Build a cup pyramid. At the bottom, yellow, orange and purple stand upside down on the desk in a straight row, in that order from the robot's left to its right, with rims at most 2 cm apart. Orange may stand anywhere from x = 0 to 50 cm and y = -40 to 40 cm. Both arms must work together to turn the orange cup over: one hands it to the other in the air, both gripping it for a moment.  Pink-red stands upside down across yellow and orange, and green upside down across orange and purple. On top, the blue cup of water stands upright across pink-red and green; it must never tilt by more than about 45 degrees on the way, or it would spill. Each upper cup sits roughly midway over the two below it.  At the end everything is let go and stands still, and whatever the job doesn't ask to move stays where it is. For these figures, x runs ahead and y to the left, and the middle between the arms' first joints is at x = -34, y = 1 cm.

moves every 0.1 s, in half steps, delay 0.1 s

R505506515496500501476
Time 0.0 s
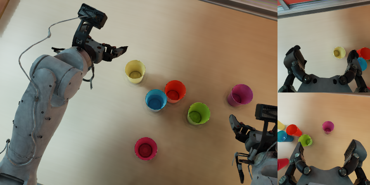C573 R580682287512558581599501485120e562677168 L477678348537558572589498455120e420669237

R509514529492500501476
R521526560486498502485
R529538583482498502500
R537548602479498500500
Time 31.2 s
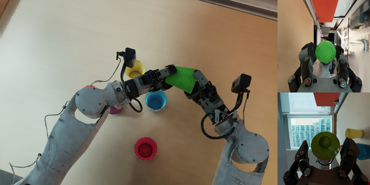C573 R537676316446500584500600500096e543677191 L527677319593501537500400502058e429673226

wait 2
R515500495501500496500 L483498507503502503490
R532502490501498491500 L468498510504502507490
R528506495506494467500 L448498515516506522490
R512510505510488446500 L439500511524510536490
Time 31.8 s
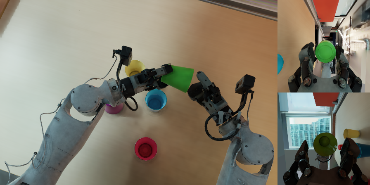C573 R541677315445505584511599501096e546677192 L522678319594506535508400497058e424672229

R471514520511484436500 L427502507532514548490
R443520531512484431500 L426502498537516555490
R420520538512482433500 L422504493537518557490
R414522540512482438500 L420502488537518555490
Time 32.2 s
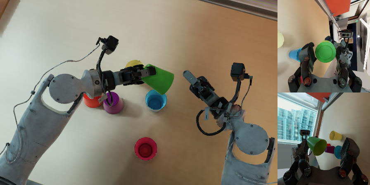C573 R532682321444526579555583512096e553676196 L506680320590534529542414471058e408667234

R411524543510482438500 L418504486537518555490
R409526544510484438500 L417506484537518555490
R407524544512484439500 L417510484535516556490
R405526543510482440500 L417510484535516556490e438454503
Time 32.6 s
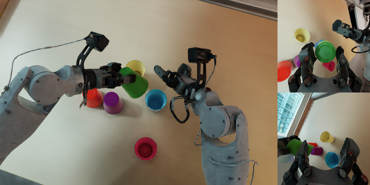C573 R518688329450542576581555523096e554673204 L490682318577557531563442448058e394659237

R409532544510484440500 L419514482535518556490e442454497
R412534545510484440500 L421518483534518554490
R425544534508486451500 L434530485527514544490
R438546528506488460500 L449538485520512536490
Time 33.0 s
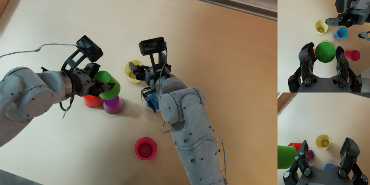C573 R499696338464556575593512536096e549667217 L472686316552575541571489430058e382649237

R466548517502494474500 L471542488513508521490
R480540509500496487500 L487538492505504509490
R497524503 L496526493
R497508499 L496510499
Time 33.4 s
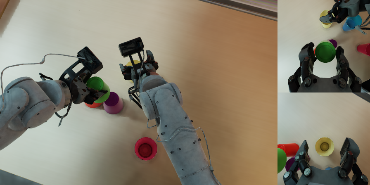C573 R494704340469559574592500538096e545663222 L468692314546578543569500427058e379646236

hold
hold
R498510501 L498508501
R498520501 L500514500
R499542498 L500524500
